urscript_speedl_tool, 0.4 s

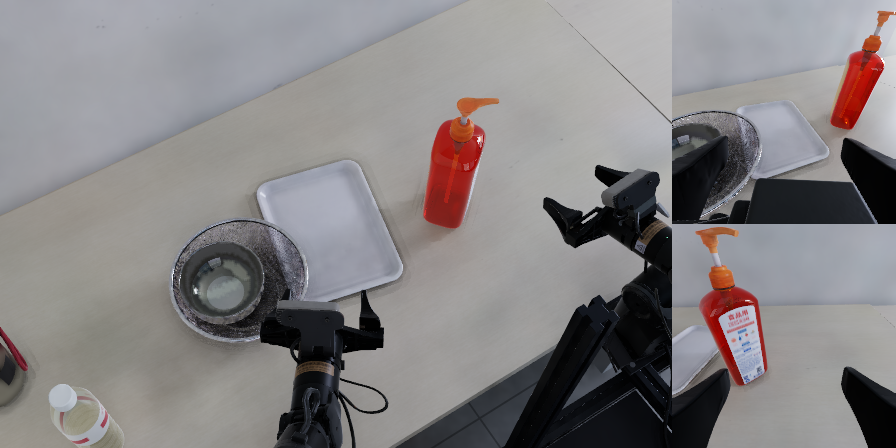R 352 1013 661, -56 28 78, 82 4 57, 100. L -24 1010 479, 7 30 95, 100 -4 -6, 100. Camera 1194, -1 86 51, 100 1 0

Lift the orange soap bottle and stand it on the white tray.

speedl(in_tool([0.000, 0.000, 0.000, 0.00, 0.00, 0.00]), a=5) # right
rq_move(0) # right
speedl(in_tool([0.011, 0.084, 0.083, -0.12, 0.00, 0.09]), a=5) # left
rq_move(0) # left
